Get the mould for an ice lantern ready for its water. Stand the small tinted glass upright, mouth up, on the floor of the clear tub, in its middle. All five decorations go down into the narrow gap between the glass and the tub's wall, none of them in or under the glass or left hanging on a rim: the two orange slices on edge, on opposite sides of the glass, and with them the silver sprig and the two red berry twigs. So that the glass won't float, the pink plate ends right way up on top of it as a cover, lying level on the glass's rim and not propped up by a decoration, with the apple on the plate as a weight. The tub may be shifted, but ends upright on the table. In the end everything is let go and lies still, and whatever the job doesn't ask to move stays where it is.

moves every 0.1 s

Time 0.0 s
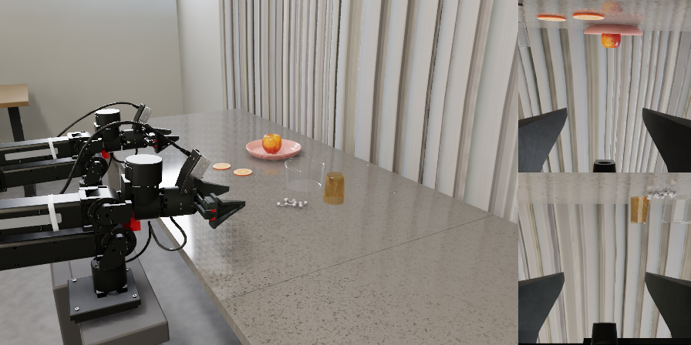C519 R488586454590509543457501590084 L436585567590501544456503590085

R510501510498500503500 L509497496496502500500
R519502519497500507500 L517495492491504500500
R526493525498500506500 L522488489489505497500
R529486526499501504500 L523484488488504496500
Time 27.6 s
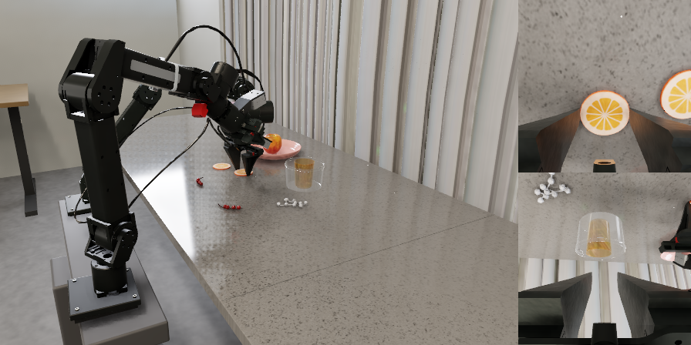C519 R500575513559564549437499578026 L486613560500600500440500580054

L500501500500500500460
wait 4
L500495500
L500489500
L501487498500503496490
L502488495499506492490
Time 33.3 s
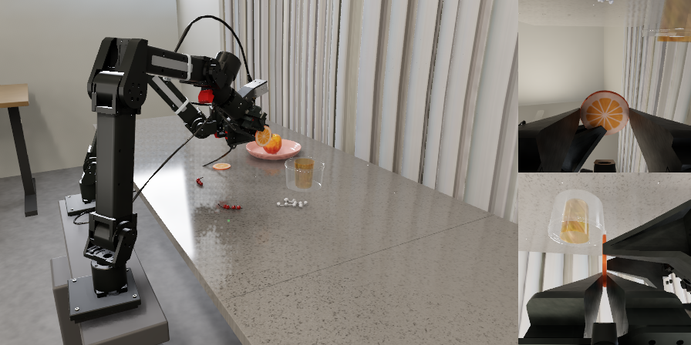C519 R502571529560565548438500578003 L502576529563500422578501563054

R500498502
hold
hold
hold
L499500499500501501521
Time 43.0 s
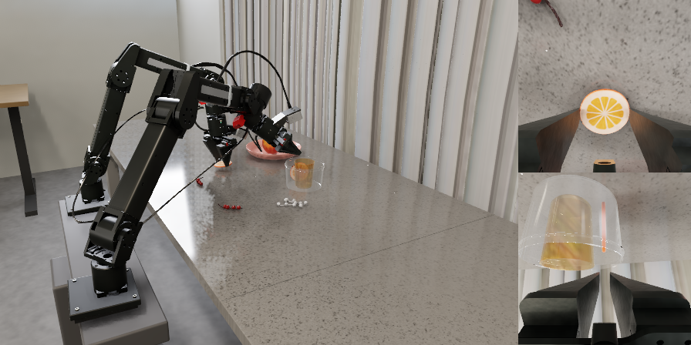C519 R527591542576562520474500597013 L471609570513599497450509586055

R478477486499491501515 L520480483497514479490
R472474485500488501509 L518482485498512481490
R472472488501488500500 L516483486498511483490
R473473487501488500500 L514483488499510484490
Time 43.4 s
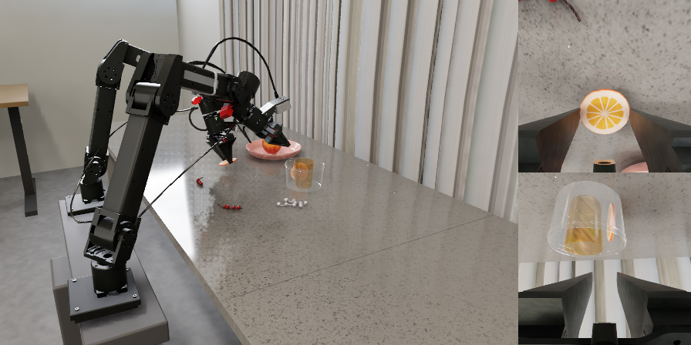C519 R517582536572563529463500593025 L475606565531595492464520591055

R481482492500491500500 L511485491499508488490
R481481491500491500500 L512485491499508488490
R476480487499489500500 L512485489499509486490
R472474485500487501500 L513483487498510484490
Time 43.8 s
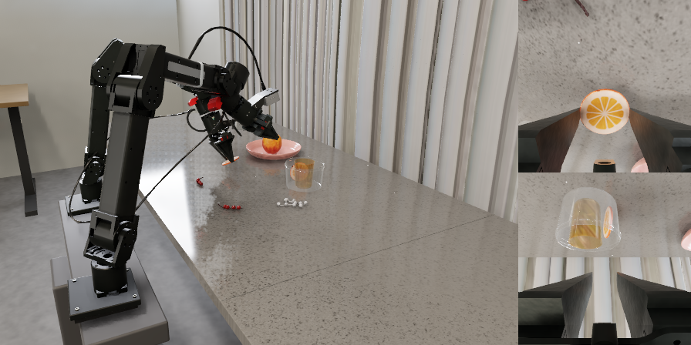C519 R509575532568564537452500588025 L477604562541590487474525593055

R480479491500491500500 L512483491499507487490
R480483490500491501500 L513482489499509486490
R475483486499489501500 L514481486499511483490
R479482488500491500500 L513481487498510485490
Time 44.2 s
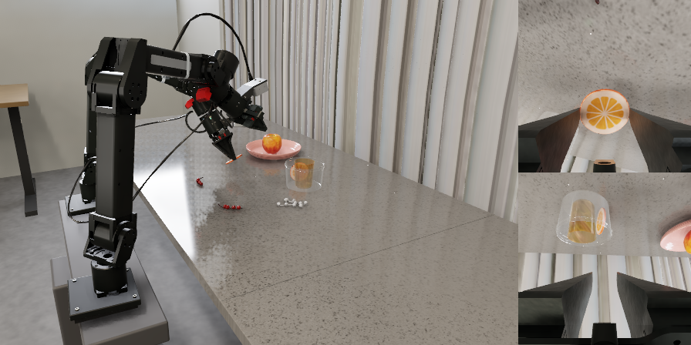C519 R501568527562564544443499582025 L480601558551584481486530594055

R484484493500493500500 L514479486498511483490
R486490493499494501500 L515478484498513480490
R490492495499495500500 L517475482498514477490
R495494498 L518474482499515477490
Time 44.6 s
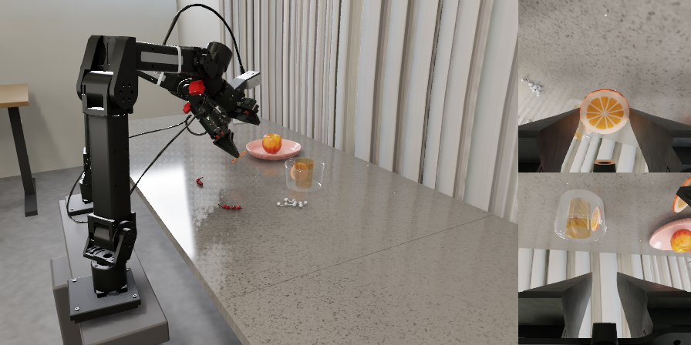C519 R497565525560565547438500579025 L484598553563572471504534594055

R498498499 L517473481499515477490
R498497500 L516473480498515477490
R499496500 L515473480498515476490
R499495500 L515472480499515476490
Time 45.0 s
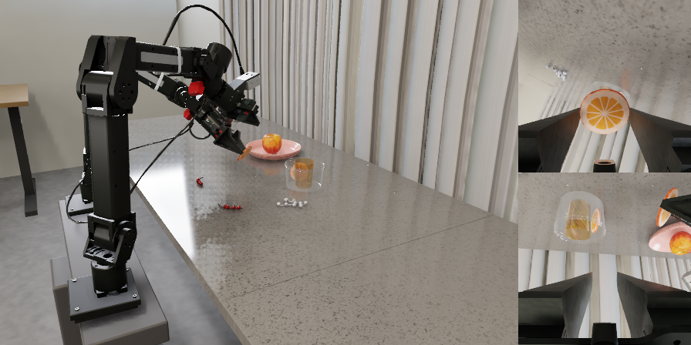C519 R497566525559565547438500578025 L489593547572556459526533591055

R499496500 L514472480499516476490
R500497500 L514473480499516477490
L513475480498515477490
L512475479498515477490
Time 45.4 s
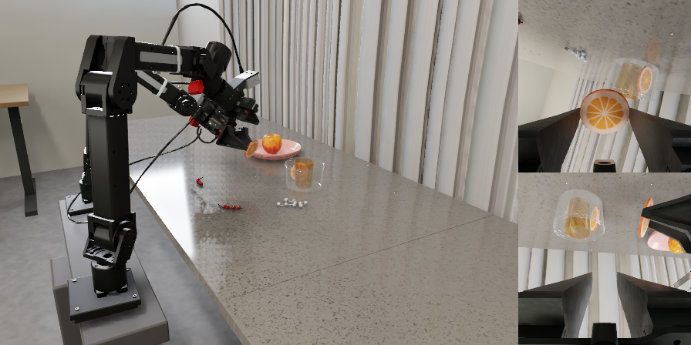C519 R497565525559565548437500578025 L494588541575536445548527584055

L511475480498515477490
L510474480498515478490
L509475480498515478490
L509475480499515478490
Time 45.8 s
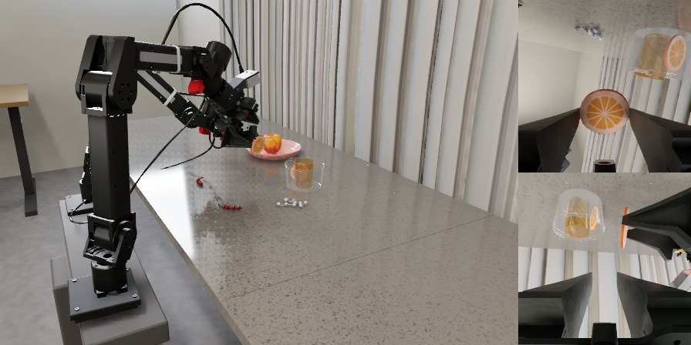C519 R497565525559564548437500578025 L498584535572517433565516574055

L507475482499514479490
L506477484499512481490
L503481488499509486490
L501484491500507490490
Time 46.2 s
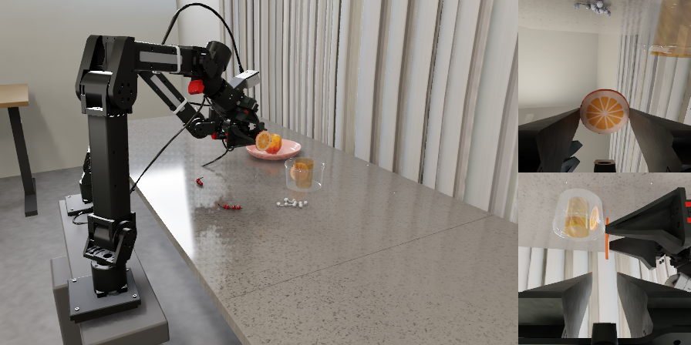C519 R497565525559564548437500578025 L502579530566503424575505566055

R504505503 L499487494500505493490
R507509506 L498491496500503496490
R509511508 L498493498501502497490
R508510507 L498493498501502498490
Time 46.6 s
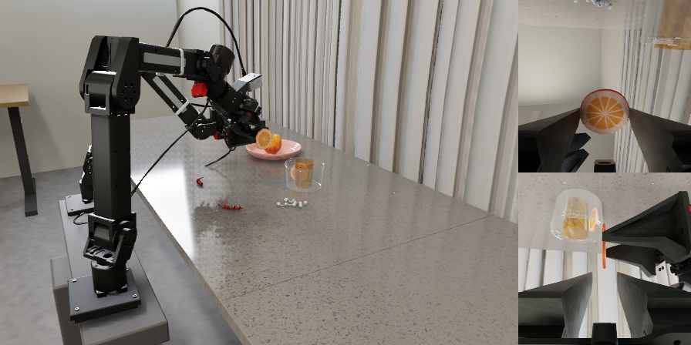C519 R499567527559565548437500577025 L502578529564501423577503564055

R507507506 L498493498501502498490
R506506506 L498493498501502497490
R505505505 L498494498
R504505504 L498495499
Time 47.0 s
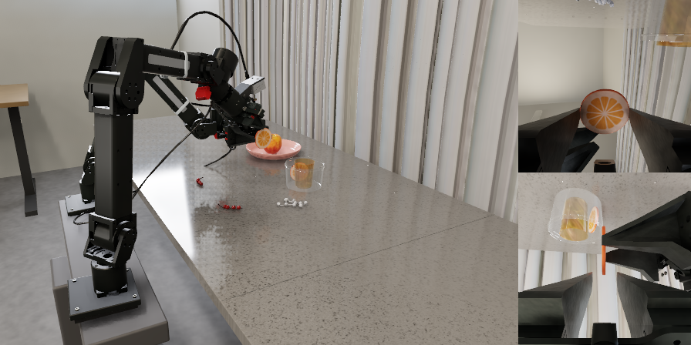C519 R500569528559565548437500577025 L501577529563500422578502563055

R505506505 L499496500
R505506505 L500498500
R504504503
R502502502
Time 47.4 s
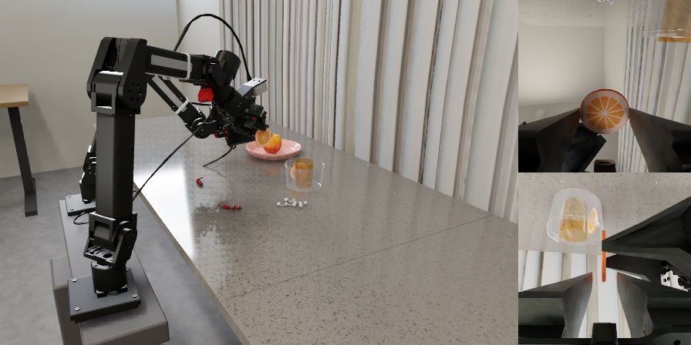C519 R501570529559565548437500577025 L501577529563500422578501563055

R501501502500501500475
R501502501500501500475
R502503500500501500488
R501503500
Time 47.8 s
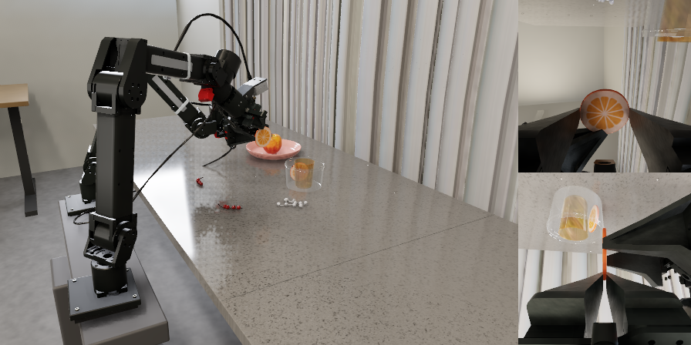C519 R502570530559564548437500578003 L501577529563500422578501563055

R500503501
R500503500
R501502500
R500502500
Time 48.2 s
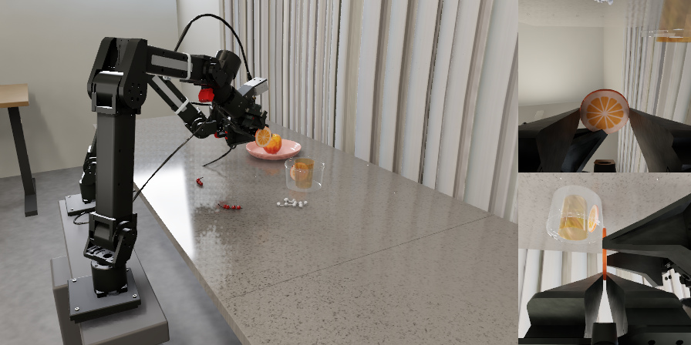C519 R502570530560564549437500578003 L502577529563500422578501563055

hold
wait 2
L499499499500500500520
L499499499500500500520
L500499499500500500517
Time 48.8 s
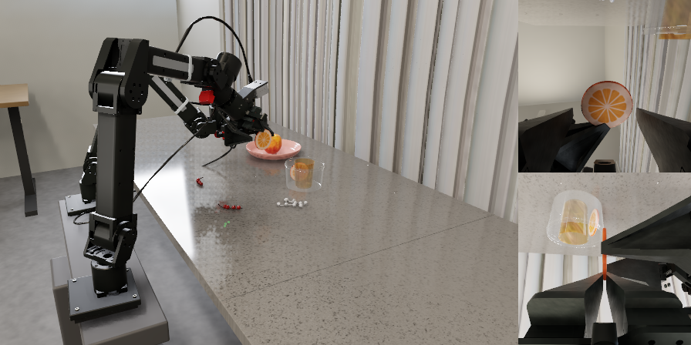C519 R502572530559565547438499578003 L501576529562500422578500562072

R500496499 L501502501
R500495499 L501502502
R500495500 L501502502
R500497500 L501502501
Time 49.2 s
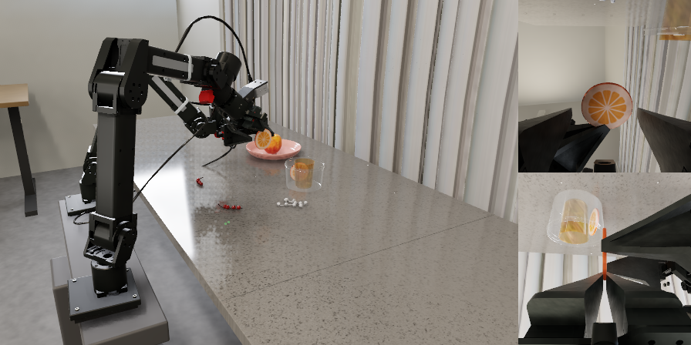C519 R502571530559565548438499578003 L501576529562500422578500562073

R500498500 L500501502
L499501503
L490501513
L482501523
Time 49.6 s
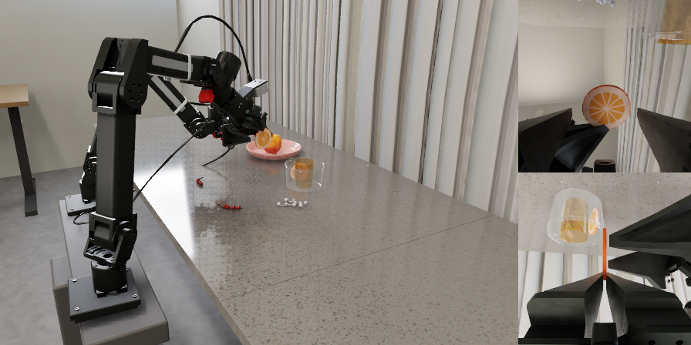C519 R502571530560565548438500578003 L499577531563500423577502563073

R511502499500504500497 L483501519500498504500
R522505497501508500497 L488502508499495508500
R533510495501513500497 L491505501499493512460
R537513495500515500497 L492509503499490514460
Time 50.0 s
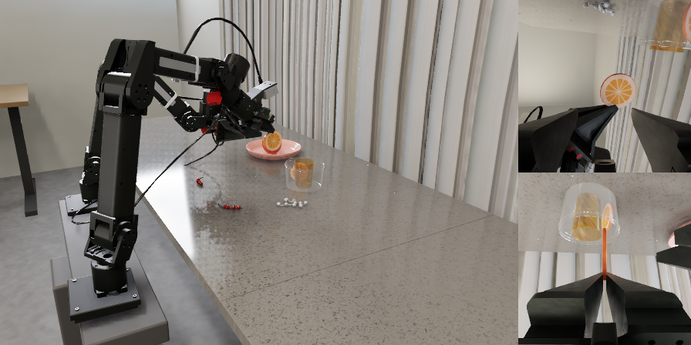C519 R510572528565564542446500584003 L494578536568506427572511568050

R529510497501512499497 L494508503500492511470
R529510496501512499497 L494508503500492512490
R533510496501513499497 L492508503499490513500
R528509497501512500497 L493507502500492511500
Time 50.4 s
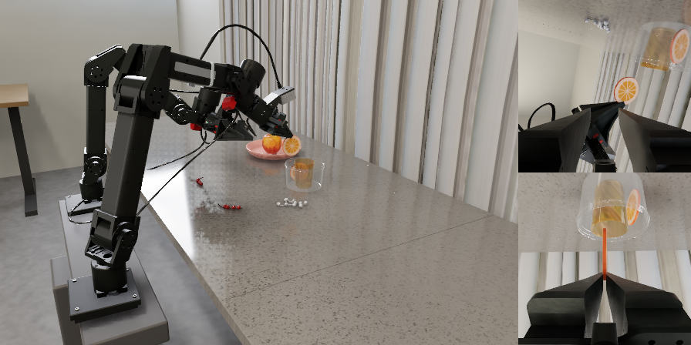C519 R522575527571563531459500591003 L491580537574517435561523576031

R529511495501513500497 L493508502499492512500
R533512495501514500497 L492508503499491513500
R527512496500511500497 L493506502499492511500
R514509495500507500497 L492507503499491513500
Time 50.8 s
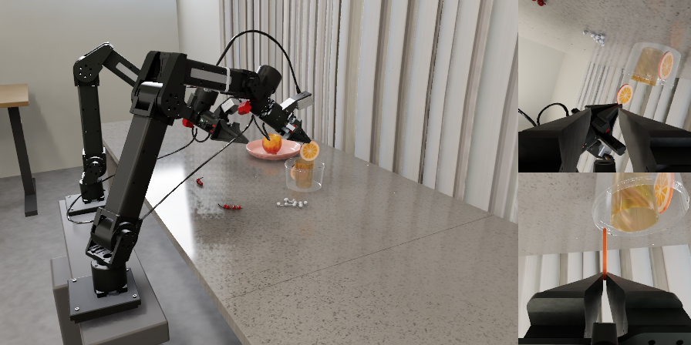C519 R533578525576562521473500596003 L488582538577528443548532581031

R504504498 L490509504499489516500
R500503502 L488509504499487518500
R500504502 L488510505499487518500
R500504502 L488509505498487518500
